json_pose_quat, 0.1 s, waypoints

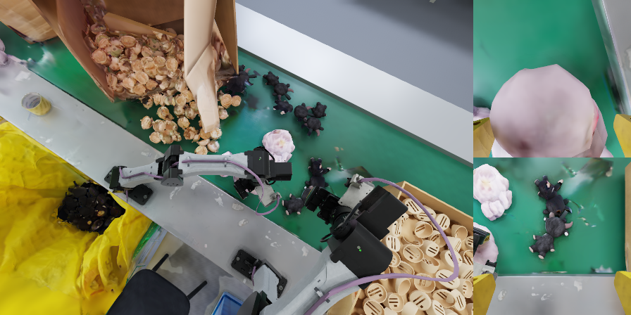R 270 -341 302, 44 2 -90, 2 -100 -1, 94. L 259 -127 67, -2 -5 -100, -92 40 0, 94. Camera 85 -150 910, 26 15 -95, 53 -85 0
{"right": {"position": [0.270, -0.341, 0.302], "rotation": [0.008, -0.974, -0.006, -0.228], "gripper": 0.094}, "left": {"position": [0.259, -0.127, 0.067], "rotation": [0.021, 0.548, -0.836, 0.016], "gripper": 0.094}}

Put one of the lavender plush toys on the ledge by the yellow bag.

{"left": {"position": [0.259, -0.130, 0.049], "rotation": [0.021, 0.550, -0.835, 0.009]}}
